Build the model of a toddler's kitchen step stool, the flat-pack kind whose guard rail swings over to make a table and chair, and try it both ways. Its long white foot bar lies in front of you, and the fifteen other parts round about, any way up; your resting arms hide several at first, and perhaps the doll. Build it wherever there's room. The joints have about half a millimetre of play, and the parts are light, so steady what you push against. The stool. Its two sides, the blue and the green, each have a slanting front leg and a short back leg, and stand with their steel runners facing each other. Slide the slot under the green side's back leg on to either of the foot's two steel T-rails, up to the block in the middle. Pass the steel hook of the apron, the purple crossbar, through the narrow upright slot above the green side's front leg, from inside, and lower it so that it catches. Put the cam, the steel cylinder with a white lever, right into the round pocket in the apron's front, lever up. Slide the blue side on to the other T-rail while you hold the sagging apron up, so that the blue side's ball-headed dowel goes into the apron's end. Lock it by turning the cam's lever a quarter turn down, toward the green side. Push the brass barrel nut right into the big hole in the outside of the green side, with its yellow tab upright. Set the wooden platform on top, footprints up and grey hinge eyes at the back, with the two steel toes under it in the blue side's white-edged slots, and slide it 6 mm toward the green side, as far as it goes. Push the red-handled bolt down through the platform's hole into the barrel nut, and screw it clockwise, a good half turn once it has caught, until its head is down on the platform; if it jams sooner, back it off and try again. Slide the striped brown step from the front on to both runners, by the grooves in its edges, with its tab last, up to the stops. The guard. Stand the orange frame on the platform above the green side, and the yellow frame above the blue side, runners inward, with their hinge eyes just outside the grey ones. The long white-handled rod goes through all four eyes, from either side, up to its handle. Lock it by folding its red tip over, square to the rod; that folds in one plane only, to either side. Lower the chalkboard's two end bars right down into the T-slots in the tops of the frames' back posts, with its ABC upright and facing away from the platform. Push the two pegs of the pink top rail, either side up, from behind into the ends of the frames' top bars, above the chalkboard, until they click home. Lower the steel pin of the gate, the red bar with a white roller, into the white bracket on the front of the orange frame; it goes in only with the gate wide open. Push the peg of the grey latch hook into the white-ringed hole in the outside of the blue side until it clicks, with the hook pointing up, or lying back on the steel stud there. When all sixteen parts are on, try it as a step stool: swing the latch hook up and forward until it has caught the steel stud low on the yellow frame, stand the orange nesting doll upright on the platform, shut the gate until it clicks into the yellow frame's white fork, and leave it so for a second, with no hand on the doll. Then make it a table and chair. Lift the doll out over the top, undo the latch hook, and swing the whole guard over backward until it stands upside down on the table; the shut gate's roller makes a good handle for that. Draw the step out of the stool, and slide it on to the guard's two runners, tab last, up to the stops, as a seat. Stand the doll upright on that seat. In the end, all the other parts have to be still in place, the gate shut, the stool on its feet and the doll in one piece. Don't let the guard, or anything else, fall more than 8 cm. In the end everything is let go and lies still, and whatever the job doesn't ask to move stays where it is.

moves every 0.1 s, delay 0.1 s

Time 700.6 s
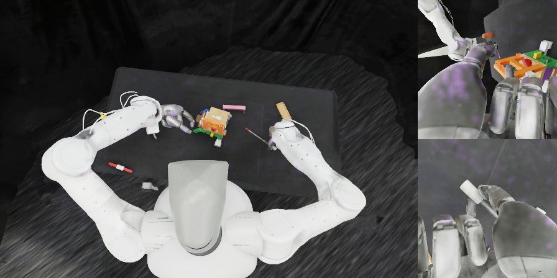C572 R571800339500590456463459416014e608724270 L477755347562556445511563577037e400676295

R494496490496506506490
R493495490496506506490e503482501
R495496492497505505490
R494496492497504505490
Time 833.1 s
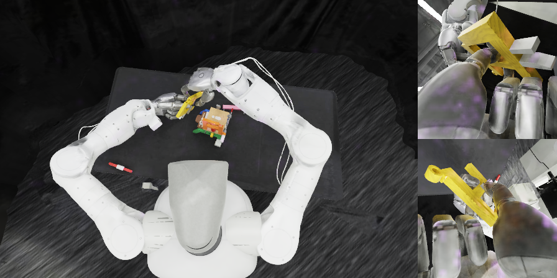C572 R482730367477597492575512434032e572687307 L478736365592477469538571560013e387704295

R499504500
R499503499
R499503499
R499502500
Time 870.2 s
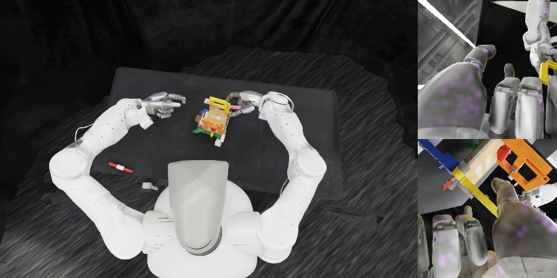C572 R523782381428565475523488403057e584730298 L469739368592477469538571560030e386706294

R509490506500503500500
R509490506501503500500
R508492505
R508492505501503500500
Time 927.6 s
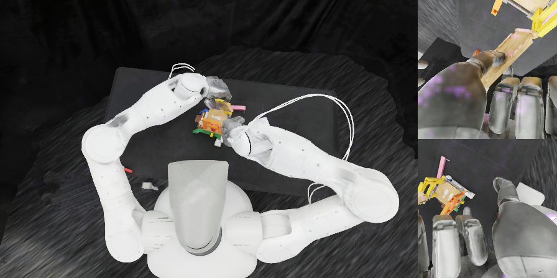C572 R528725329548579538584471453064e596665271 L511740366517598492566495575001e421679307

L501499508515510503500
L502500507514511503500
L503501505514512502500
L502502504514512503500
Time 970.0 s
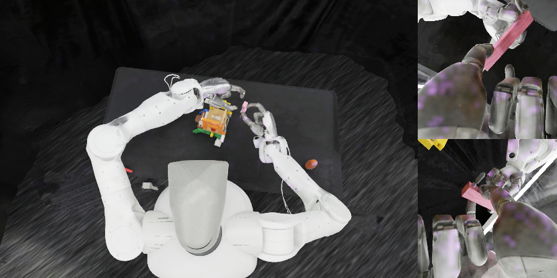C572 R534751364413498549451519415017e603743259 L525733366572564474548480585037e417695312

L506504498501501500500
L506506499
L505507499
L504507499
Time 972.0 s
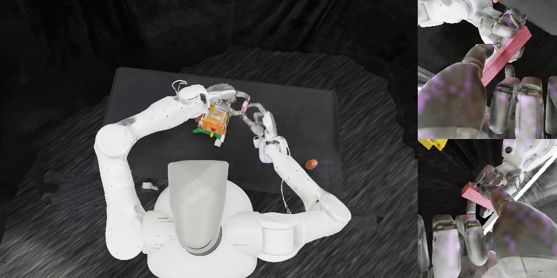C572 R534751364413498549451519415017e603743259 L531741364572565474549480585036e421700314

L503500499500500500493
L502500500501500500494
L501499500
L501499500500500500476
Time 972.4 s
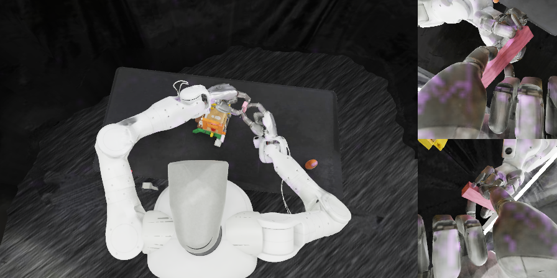C572 R534751364413498549451519415017e603743259 L532741363572565474550479584024e421700314

L500499501500500500478
L500500501500500500485
L500500501500500500485
L500500500500500500485
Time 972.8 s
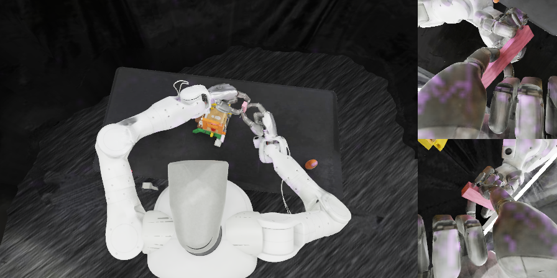C572 R534751364413498549451519415017e603743259 L532741363571565474550479584017e421700314

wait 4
R500500500500500500514
R500500500500500500510
R500500500500500500508
hold
hold
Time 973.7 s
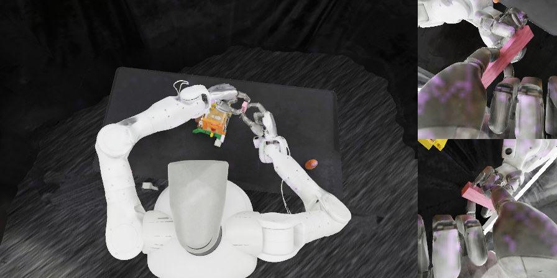C572 R534751364413498549451519415022e603743259 L532741363571565474550479584017e421700314

hold
R500502500500500500519
R501503499500500500519
R501503498500500500510
R501503499
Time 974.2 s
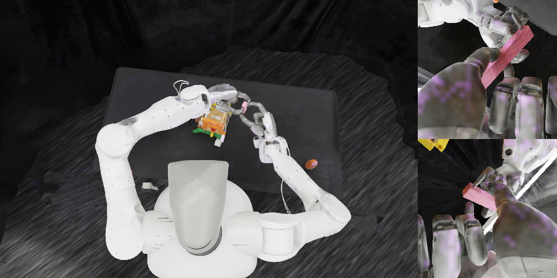C572 R534752364413498549451519415039e603743258 L532741363571565474550479584017e421700314

R501502499
Re497506496
Re497506496
hold
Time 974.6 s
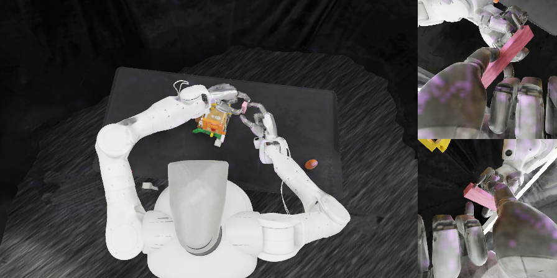C572 R535752363413498549451519415040e603744258 L532741363571565474550479584017e421700314

hold
hold
hold
hold
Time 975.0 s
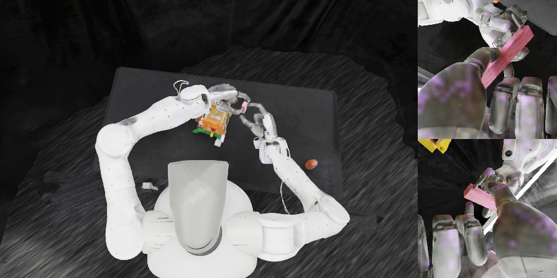C572 R535752363413498549451519415040e603744257 L532741363571565474550479584017e421700314

R502499499
R504497498
R506496497
R506496497
R505497497
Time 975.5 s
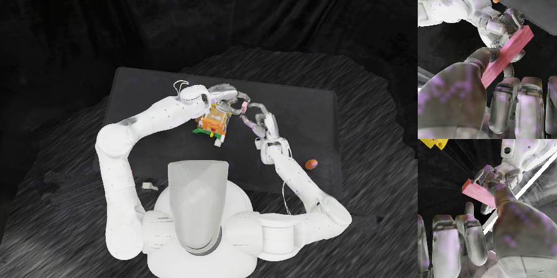C572 R536751363413498549451519415040e603743256 L532741363571565474550479584017e421700314

R505497497e500502493
R505497498e499503493
R503498499
R503498498
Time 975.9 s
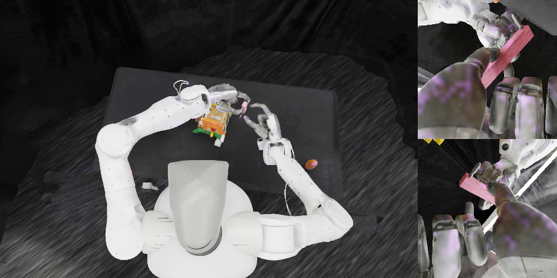C572 R538750362413498549451519415040e604743254 L532741363571565474550479584017e421700314

R503498498
R503498498
R503498499
R503498499e498504495
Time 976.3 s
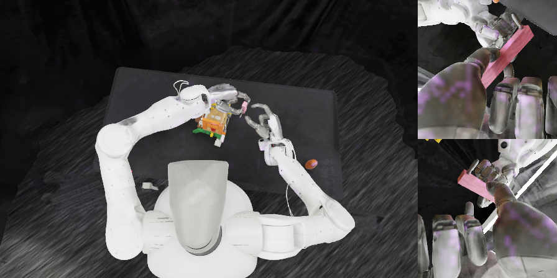C572 R540749361413499549451519415040e605742253 L532741363571565474550479584017e421700314

R503498498e498505494
R503499498
R503499499
R503499499
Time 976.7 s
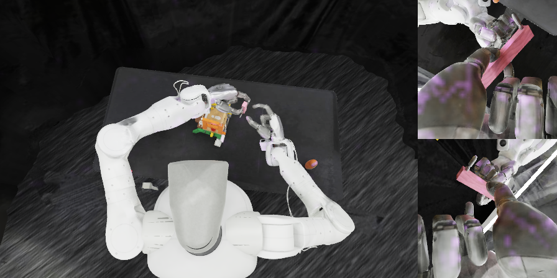C572 R541748360413498549451519415040e605743251 L532741363571565474550479584017e421700314

R501499499
R501498498
R503498498
R504498499e498504494
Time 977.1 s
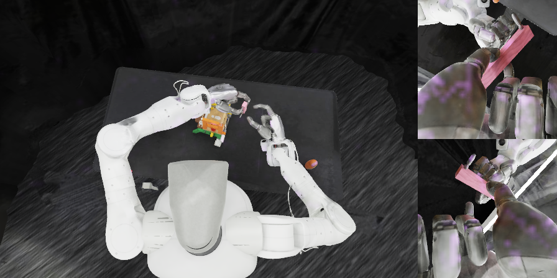C572 R542748360413499549451519415040e605742251 L532741363571565474550479584017e421700314

R502499499e497506494
hold
hold
hold
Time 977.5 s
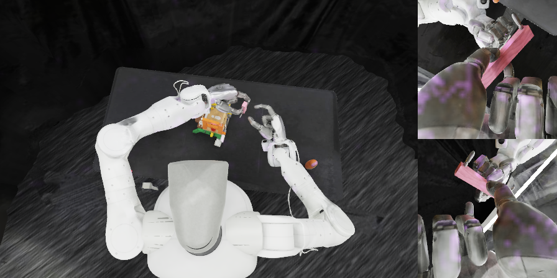C572 R542747359413498549451519415040e605743249 L532741363571565474550479584017e422699314

hold
L500495500502501501490
L499490501504502502490
L499487501507504504490
L498486500509505505490
L498486500509505504490
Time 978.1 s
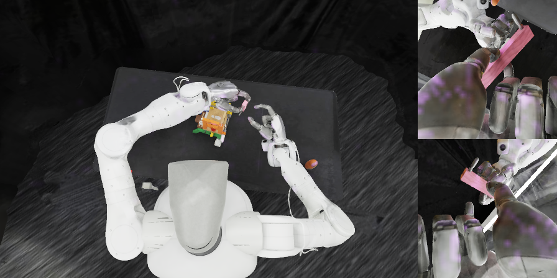C572 R542747359413498549451519415040e604743249 L532737364568570476554475580017e422696313

Re496506497 L498487500511507506490
Re496507496 L498487500513509508490
L497488500514509507490
L497492500514509507490e503492498
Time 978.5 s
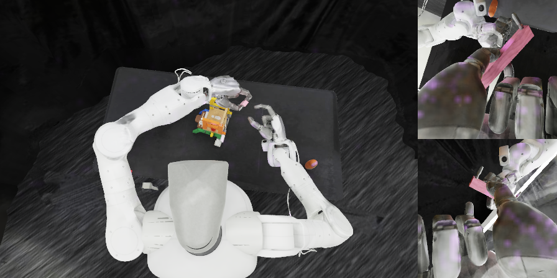C572 R542747359413498549451519415040e604744248 L531731363559579482565467569017e424690312

L497494501514509508490
L498496500514508508490
L498498500515508508490
Re496506497 L497500500514509507490
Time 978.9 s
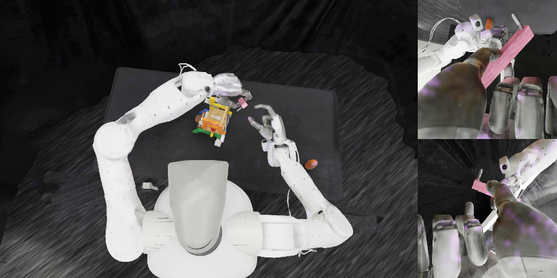C572 R542747359413498549451519415040e603745248 L529730364548588493577462552017e426686311

Re495507496 L497502501514509507490e503497499
L497504501514509508490
L497506500514509508490
L497508500515509508490
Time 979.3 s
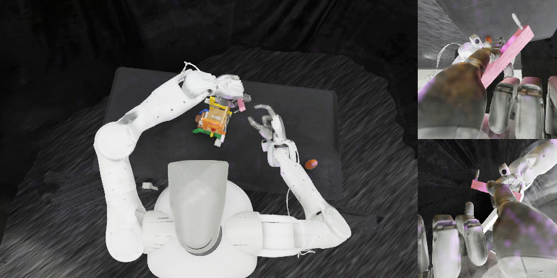C572 R542747359413498549451519415040e603746247 L528731364538592507587462532017e428684311

L498510500514509507490
L498512500514509507490
L497513500513508507490
L498513500512507507490
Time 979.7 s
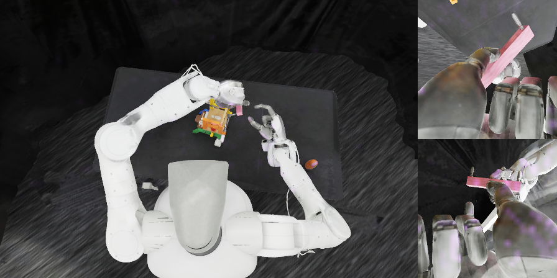C572 R542747359413498549451519415040e602746247 L526736364530593523593467513017e430681310

Re496506497 L499510500509506505490
Re495506497 L499510500508505504490e501501501
L498512501509505504490e501501501
L498513500509506505490
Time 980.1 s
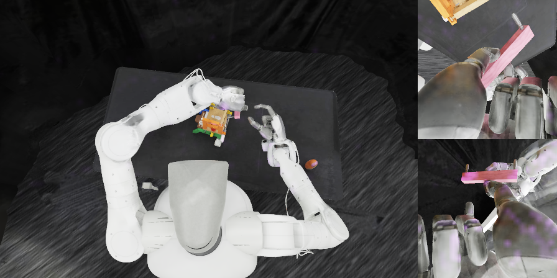C572 R542747359413498549451519415040e601748247 L525741364525591534596473500017e431680309

L499508500505504503490
L500508500505503502490
L499512500507504504490
L499514500508505504490
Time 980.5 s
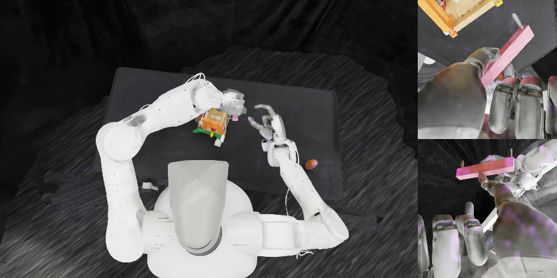C572 R542747359413498549451519415040e601748247 L525746364523588541597478491017e432679309

L499512500507504503490
Re496505497 L499512500506504503490
Re496506497 L499512500506504504490
L499514500506504504490
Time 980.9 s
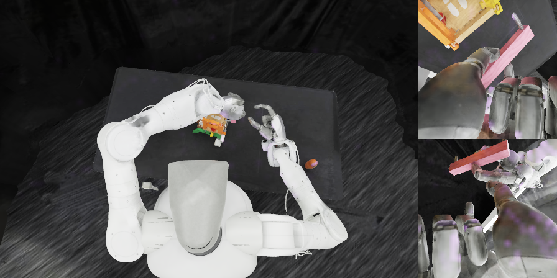C572 R542747359413498549451519415040e601749246 L524751364522585549597485483017e434679309

L499514500506504503490
L499511500505503502490
L499510500504503502490
L500512500504503502490
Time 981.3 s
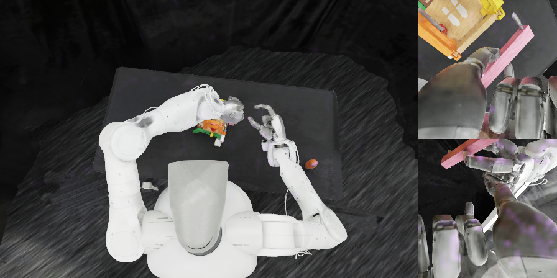C572 R542747359413498549451519415040e600749246 L523756365521581554597491477017e435680310

L500514499505503503490e499509504
L499515499505503503490e497510504
L499514500504503502490
Re496505498 L499509500503502501490
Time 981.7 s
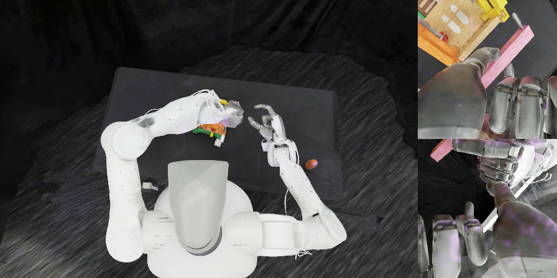C572 R542747359413498549451519415040e600749246 L523762364520578559596496472017e436682311

R499494502501499499500e498502500 L500508500503501501490
R497488503501499498500 L500511500503502502490
R497488503501499497500 L500510500502502502490
R497489503501498496500 L500504500
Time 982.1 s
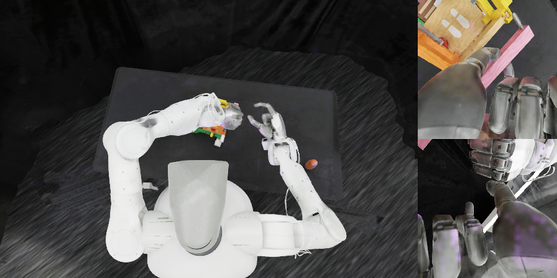C572 R542744360412500548453521414040e600749247 L523766365520576562595500470017e437683311

R496488504501497496500
R496487505501498496500
R496487505501498495500
R496487504501497495500
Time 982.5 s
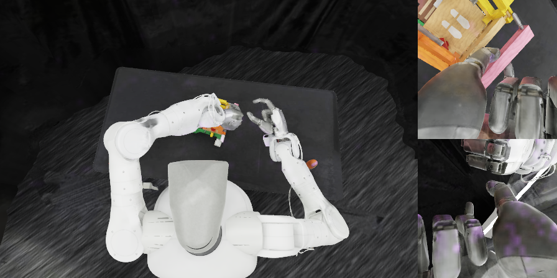C572 R540739362411505546457524413040e602747249 L523767365520576562595500469017e437684311

R496488504501497496500
R495489505501497495500
R494489506501497494500
R494489506502497494500
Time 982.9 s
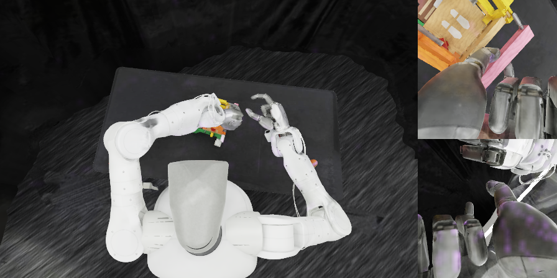C572 R538734364410511541463528412040e603744253 L523767365520576562595500469017e437683311

R495489506502497494500
R495489507501497494500
R496493505501498496500
R495494505501497495500
